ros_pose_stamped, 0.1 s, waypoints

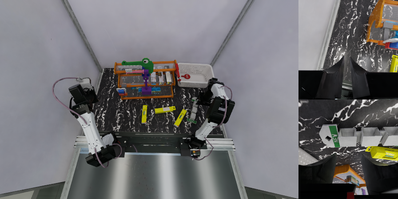R 340 -377 89, 1 0 -100, -94 34 -1, 58. L 246 402 297, 80 19 -57, 23 -97 0, 14. Camera -152 17 975, 49 2 -87, 3 -100 -1
right_pose: {position: {x: 0.3403, y: -0.3772, z: 0.0893}, orientation: {x: -0.577, y: 0.817, z: -0.001, w: 0.003}}
right_gripper: {position: 0.0577}
left_pose: {position: {x: 0.2462, y: 0.4023, z: 0.2969}, orientation: {x: -0.880, y: -0.103, z: -0.461, w: 0.051}}
left_gripper: {position: 0.0144}

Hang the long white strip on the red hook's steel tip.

right_pose: {position: {x: 0.3392, y: -0.3773, z: 0.0882}, orientation: {x: -0.573, y: 0.819, z: 0.005, w: 0.003}}
right_gripper: {position: 0.0569}
left_pose: {position: {x: 0.2467, y: 0.4017, z: 0.2965}, orientation: {x: -0.881, y: -0.097, z: -0.461, w: 0.047}}
left_gripper: {position: 0.0139}
